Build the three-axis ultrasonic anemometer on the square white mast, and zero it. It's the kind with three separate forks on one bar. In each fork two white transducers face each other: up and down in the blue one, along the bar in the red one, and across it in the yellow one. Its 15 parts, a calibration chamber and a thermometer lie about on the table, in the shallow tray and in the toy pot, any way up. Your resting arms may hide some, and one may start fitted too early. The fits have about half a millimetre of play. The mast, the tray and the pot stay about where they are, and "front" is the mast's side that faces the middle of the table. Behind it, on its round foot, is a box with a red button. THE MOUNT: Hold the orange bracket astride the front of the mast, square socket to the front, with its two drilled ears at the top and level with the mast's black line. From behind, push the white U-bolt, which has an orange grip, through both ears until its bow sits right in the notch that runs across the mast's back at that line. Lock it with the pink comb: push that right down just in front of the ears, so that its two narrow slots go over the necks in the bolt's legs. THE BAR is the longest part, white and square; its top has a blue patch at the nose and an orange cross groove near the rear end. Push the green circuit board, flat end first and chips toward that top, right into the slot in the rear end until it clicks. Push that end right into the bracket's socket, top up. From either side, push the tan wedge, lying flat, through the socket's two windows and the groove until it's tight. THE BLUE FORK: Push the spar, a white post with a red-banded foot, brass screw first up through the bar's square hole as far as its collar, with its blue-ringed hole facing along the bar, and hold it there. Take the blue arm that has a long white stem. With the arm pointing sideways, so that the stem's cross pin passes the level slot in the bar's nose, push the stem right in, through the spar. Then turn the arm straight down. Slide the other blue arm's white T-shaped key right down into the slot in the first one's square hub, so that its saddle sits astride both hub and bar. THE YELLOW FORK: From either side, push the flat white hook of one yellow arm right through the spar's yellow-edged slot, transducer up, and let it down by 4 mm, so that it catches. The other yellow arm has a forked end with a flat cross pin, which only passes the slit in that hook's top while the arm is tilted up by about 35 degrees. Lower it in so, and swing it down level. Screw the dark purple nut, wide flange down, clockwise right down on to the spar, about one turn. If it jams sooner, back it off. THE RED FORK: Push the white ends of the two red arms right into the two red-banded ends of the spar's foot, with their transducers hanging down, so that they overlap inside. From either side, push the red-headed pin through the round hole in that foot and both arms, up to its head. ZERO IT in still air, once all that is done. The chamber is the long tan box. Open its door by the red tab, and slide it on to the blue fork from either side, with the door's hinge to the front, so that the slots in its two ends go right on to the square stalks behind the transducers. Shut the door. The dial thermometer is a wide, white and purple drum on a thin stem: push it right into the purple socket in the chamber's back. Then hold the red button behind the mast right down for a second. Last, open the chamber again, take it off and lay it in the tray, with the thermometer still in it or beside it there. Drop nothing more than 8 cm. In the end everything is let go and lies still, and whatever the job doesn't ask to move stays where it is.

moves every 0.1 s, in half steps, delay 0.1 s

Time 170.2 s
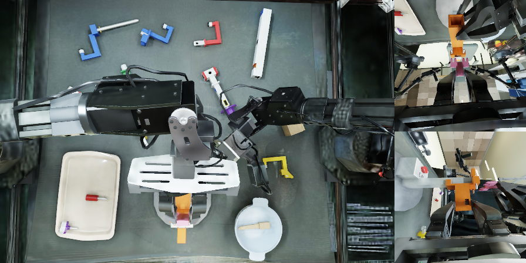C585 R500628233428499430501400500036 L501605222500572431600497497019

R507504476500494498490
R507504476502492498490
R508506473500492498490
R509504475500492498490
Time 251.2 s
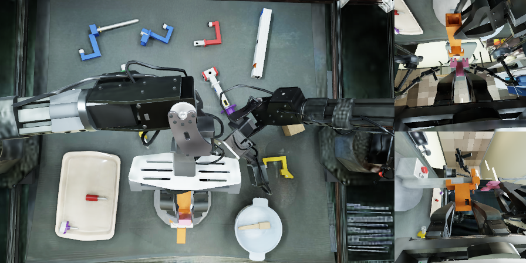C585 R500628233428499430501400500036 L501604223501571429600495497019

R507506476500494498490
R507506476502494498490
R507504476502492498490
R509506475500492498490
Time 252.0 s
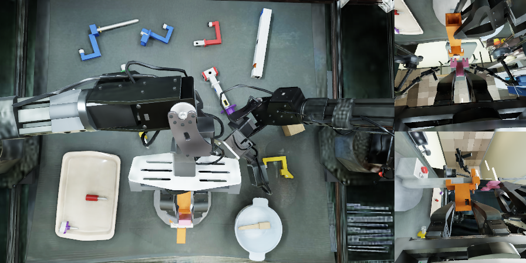C585 R500628233428499430501400500036 L501604223501571429600495497019

R509506475500494498490
R507506476500494498490
R507506476502492498490
R507506476502492498490
R509506475500494498490
R509506475500492498490
R507506476502492498490
R509506475500492498490
R507506476502494498490
R507504476502494498490
R507504476500494498490
R509506475500492498490
R507504476500492498490
R507506476502494498490
R507506476502494498490
R509506475500492498490
R507504476502492498490
R509506475502492498490
R509506475500494498490
R507504476502494498490
R507504476502492498490
R509506475500494498490 L498502500502500502490
R509506475500494498490 L496504500504500502490
R509506475500492498490 L496502498504500504490
R507506476502492498490 L494500498504500504490
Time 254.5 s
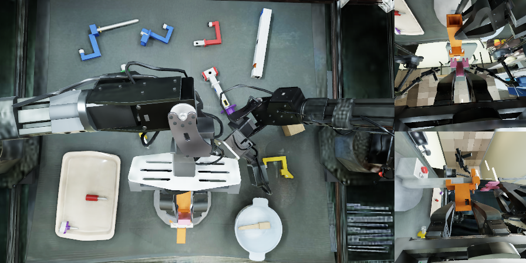C585 R500628233428499430501400500036 L501605223501572430600496497019

R507504476502494498490 L496498498
R507504476502494498490
R509506475500494498490 L500496500
R509506475500494498490
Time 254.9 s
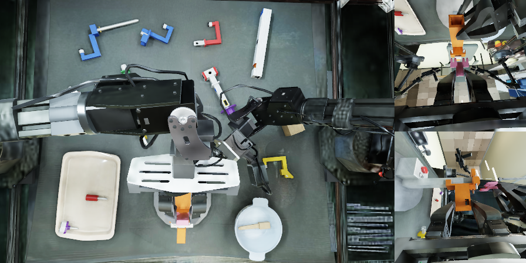C585 R500628233428499430501400500036 L501605223500573431600498497019

R507504476502492498490
R507504476500492498490
R509506475500494498490
R507506476502494498490
R509506475500492498490
R507504476502492498490
R507504476502494498490
R509506475500494498490
R509506475500492498490
R509506475500492498490
R509506475502492498490
R509506475500492498490
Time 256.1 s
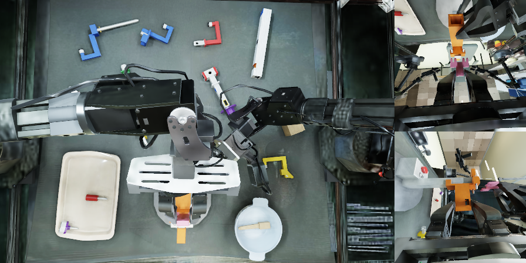C585 R500628233428499430501400500036 L501605223500573431600497497019

R507506476502494498490
R507506476500494498490
R507504476502492498490
R507504476502492498490
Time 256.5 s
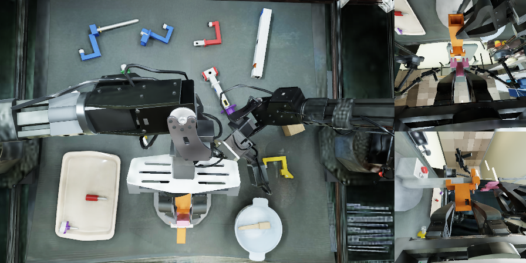C585 R500628233428499430501400500036 L501605223500573431600497497019

R509506475500494498490
R509506475500494498490
R507506476502492498490
R507506476502492498490
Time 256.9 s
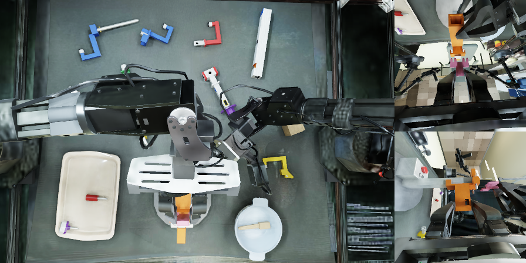C585 R500628233428499430501400500036 L501605223500573431600497497019

R507504476500492498490
R509506475500494498490
R507506476502494498490
R508504473500492498490
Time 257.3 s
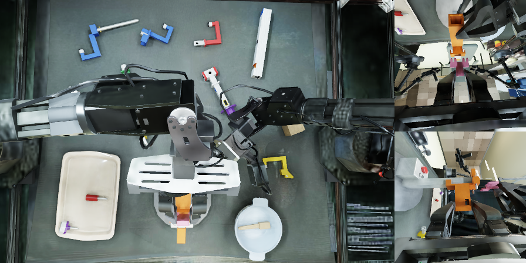C585 R500628233428499430501400500036 L501605223500573431600497497019

R507504478500494498490
R509506475500492498490
R507504476500492498490
R509506475502492498490
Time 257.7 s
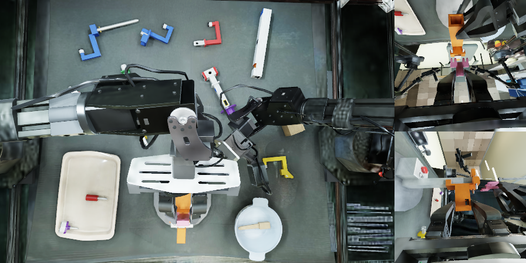C585 R500628233428499430501400500036 L501605223500573431600497497019

R507506476502494498490
R507504476500494498490
R507504476502492498490
R507504476502492498490
R507504476500494498490
R509506475500494498490
R509506475500492498490
R507504476500492498490
R507504476502494498490
R507506476502494498490
R507504476502492498490
R507504476500492498490
R509506475500494498490
R507506476502494498490
R507506476502492498490
R509506475500492498490
R509506475500494498490
R509506475502492498490
R509506475500492498490
R509506475500494498490
R507506476502494498490
R509506475500492498490
R509506475500492498490 L500504500496498500490
R507504476500494498490 L498504500492500500490
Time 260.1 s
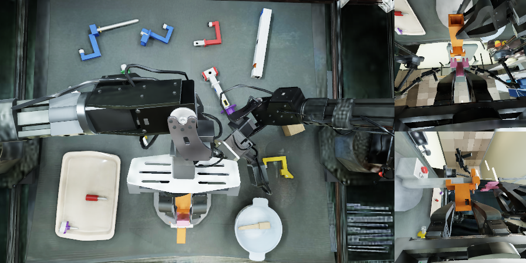C585 R500628233428499430501400500036 L501605223500573431600497497019

R509506475502492498490 L498504502494500500490
R507504476502492498490 L498502504
R509506475502492498490 L500504506
R509506475500494498490 L500502506
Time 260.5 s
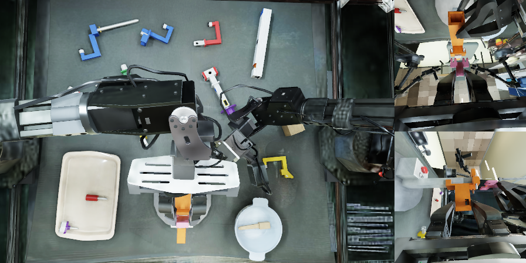C585 R500628233428499430501400500036 L500605222499571429600497496019

R509506475500494498490 L500502506
R507506476502492498490 L498502506
R509506475502492498490 L500502506
R509506475500494498490 L498502506
R509506475500494498490 L500502506
R507504476500492498490 L500502506
R507504476500492498490 L500502506
R509506475500494498490 L500502506
R507506476502494498490 L500502506
R507504476502492498490 L498502504
R509506475500492498490
R509506475500494498490
R507504476500494498490
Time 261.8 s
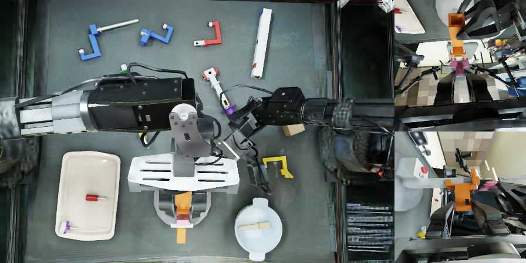C585 R500628233428499430501400500036 L501605222499571429600498497019

R507504476500492498490
R507504476500492498490
R507506476502494498490
R509506475500492498490
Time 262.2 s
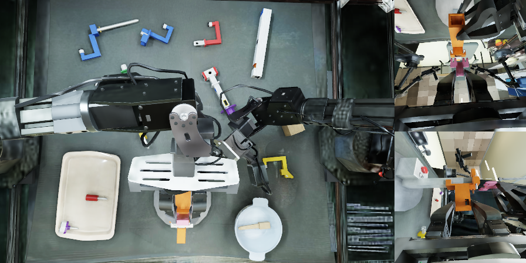C585 R500628233428499430501400500036 L501606222499571429600498497019

R509506475500492498490
R508504473502492498490
R507504476502494498490
R509506475500494498490
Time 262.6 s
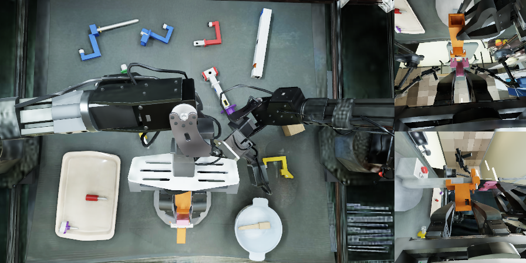C585 R500628233428499430501400500036 L501606222499571429600498497019

R507506478500494498490
R509506475500492498490
R507504476502492498490
R507506476502494498490
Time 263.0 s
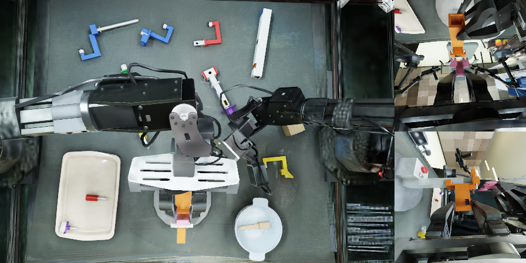C585 R500628233428499430501400500036 L501606222499571429600498497019

R509506475500494498490
R509506475500492498490
R507506476502492498490
R509506475502492498490
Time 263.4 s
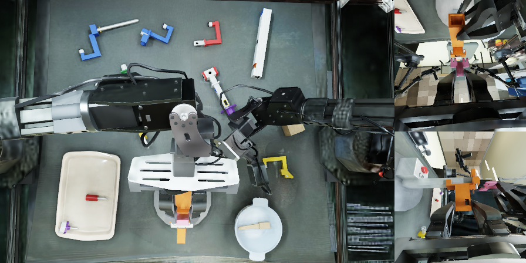C585 R500628233428499430501400500036 L501606222499571429600498497019

R509504475500494498490
R509506475500494498490
R509506475500492498490
R507506476502492498490
R509506475500492498490
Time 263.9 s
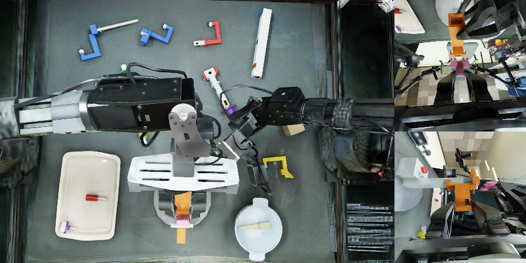C585 R500628233428499430501400500036 L500605222499571429600498497019

R509506475500494498490
R507504476502494498490
R507504476500492498490
R507504476502492498490
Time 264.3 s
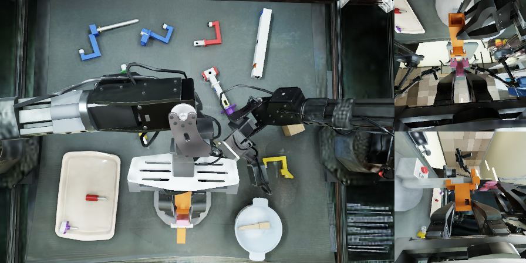C585 R500628233428499430501400500036 L500605222500571429600498497019

R509506475500492498490
R509506475500494498490
R507504476502494498490
R507504476502492498490
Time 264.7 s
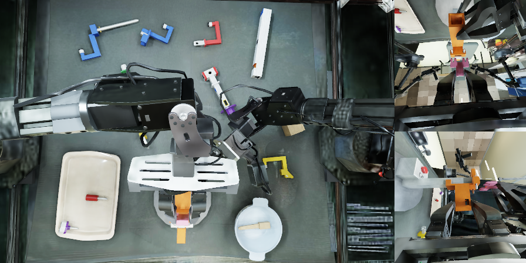C585 R500628233428499430501400500036 L500605222500571429600498497019

R509506475500494498490
R509506475500494498490
R507504476500492498490
R507504476500492498490
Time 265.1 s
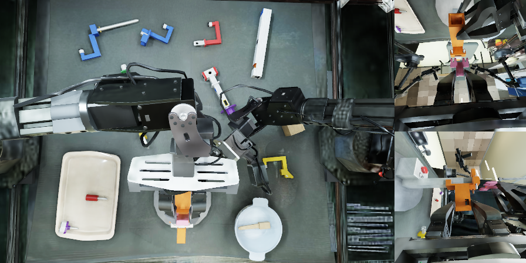C585 R500628233428499430501400500036 L500605222500571429600498497019

R507506476502494498490
R509506475500494498490 L500504500502500502490
R509506475500492498490 L500508502
R507504476500492498490 L498512502504500504490
R507506476500494498490 L500516504504498506490
R509504475500494498490 L500516502504500504490
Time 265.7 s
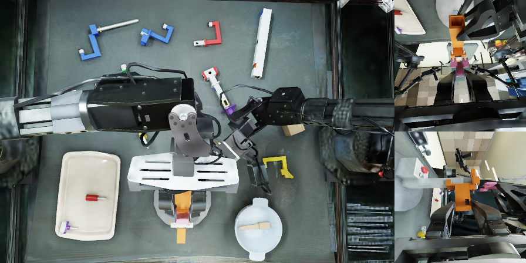C585 R500628233428499430501400500036 L500606223499571430600498497019

R507504476502492498490 L500516500
R507504476500492498490 L500512500
R507504476500494498490 L500510500
R507506476502494498490 L502510498
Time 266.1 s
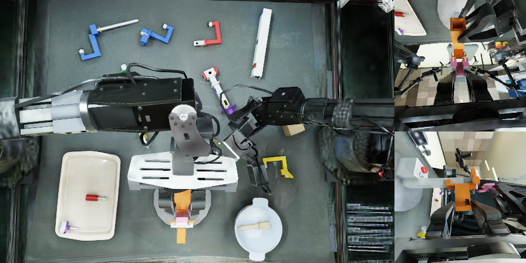C585 R500628233428499430501400500036 L500607223499572431600499497019

R507506476502492498490 L502510498
R507504476500492498490 L500508498
R509506475500494498490 L500510498
R507506476502494498490 L502510498
R507504476502492498490 L502508498
R507504478500494498490 L500508496
R509506475500494498490 L502508498
R509506475500492498490 L502508498
R507504476500492498490 L502508498
R509506475500492498490 L502508498
R507506476502494498490 L502508498
R507506476502494498490 L502508498
R509506475500494498490 L502508498
R509506475500492498490 L502508498
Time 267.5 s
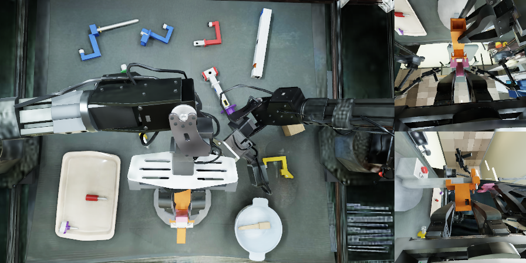C585 R500628233428499430501400500036 L500607223499572431600499497019

R507504476502492498490 L500506498
R509506475500494498490 L502506498
R509506475500494498490 L500506498
R507504476500492498490 L500506498
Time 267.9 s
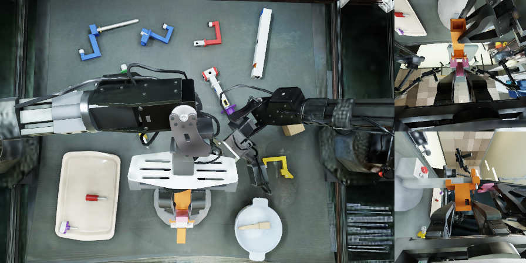C585 R500628233428499430501400500036 L500607223499572431600499497019

R509506477500494498490 L502508498
R509506475502492498490 L500510496498500502490
R507504476502492498490 L500514498
R507506476502494498490 L500510498496500502490
R509506475500494498490 L500510500
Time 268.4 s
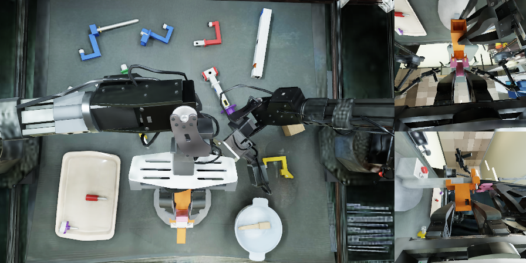C585 R500628233428499430501400500036 L500608223499572431600500498019

R507504476500492498490 L500512498
R507504476500492498490 L502512500496500502490
R507504476500494498490 L502512502
R507506476502494498490 L500510500
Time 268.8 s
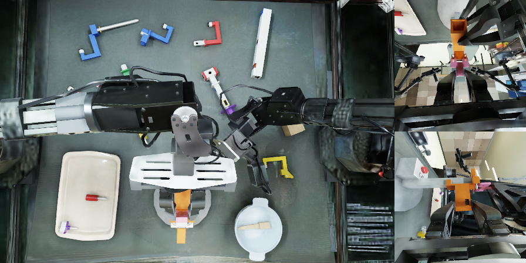C585 R500628233428499430501400500036 L500609223498571430600500497019

R509506475500492498490 L502508502
R509504475502492498490 L500508502
R509506475502492498490 L502506502
R509506475500494498490 L502506502
R507504476500494498490 L500506502
R507506476502492498490 L500504502
R507504476500492498490 L500506502
R509506475500494498490 L500504502
R507504476500494498490 L502506502
R507506478502494498490 L502506502
R507506476502492498490 L500504502
R509506475500492498490 L500504502
R509506475500494498490
R507506476500494498490 L500504502
R507504476500492498490 L500504498
R509506477500494498490 L500504494
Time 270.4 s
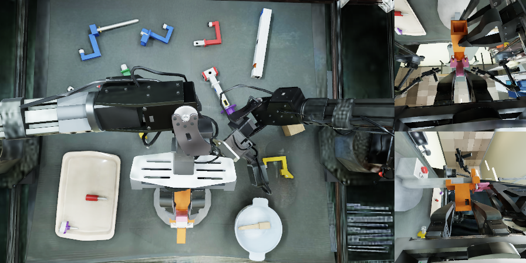C585 R500628233428499430501400500036 L500610223498571429600500497019

R507506476502494498490 L500504494498502500490
R509506475500492498490 L500506494
R507504478500494498490 L500506494
R507506476502494498490 L500506494498498502490
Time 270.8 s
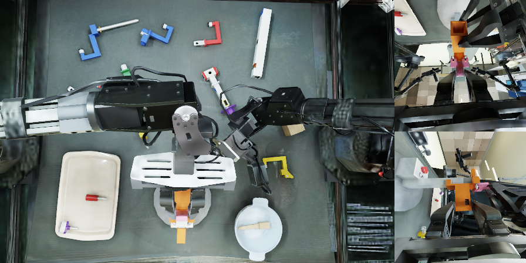C585 R500628233428499430501400500036 L500610223498571429600500497019

R507504476502492498490 L500508494498500502490
R509506475500492498490 L500508494498502502490
R507506478500494498490 L500508494
R507504476502494498490 L500508494500500500490
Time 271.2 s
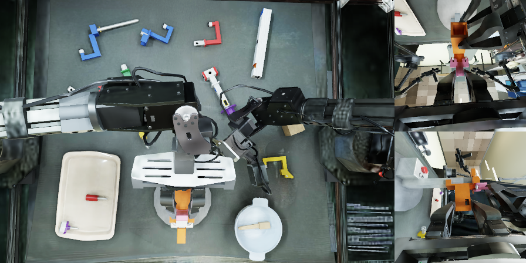C585 R500628233428499430501400500036 L500611223498570429600500498019

R507506476502492498490 L500510492
R507504476500492498490 L500510494
R509508475500492498490 L498508496
R509506475502492498490 L498510498502502500490
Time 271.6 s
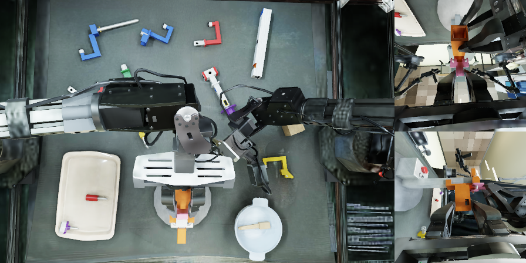C585 R500628233428499430501400500036 L500613223498570429600501498019

R507506476500494498490 L498508500
R507506476502494498490 L498506498
R507504476500492498490 L500506498
R509506475500494498490 L498506498
R509506475500492498490 L498506500
R507504476500492498490 L498508500
R507504476502494498490 L498508498
R509506475500494498490 L498508500
R507504476500494498490 L498506498
R507504476500492498490 L498506498
R507504476502492498490 L500506498
R507504476502494498490 L500506500
R509506475502494498490 L500504498
R509506475500492498490 L500506498
R509504475500492498490 L498506498
R507504482500494498490 L500504500
R505502486500496500490 L502502500500500500490
R504500492
R502500498500500500490
R502500496500500500519 L500502500500500500519
R502500494500498500519 L500504500500500502519
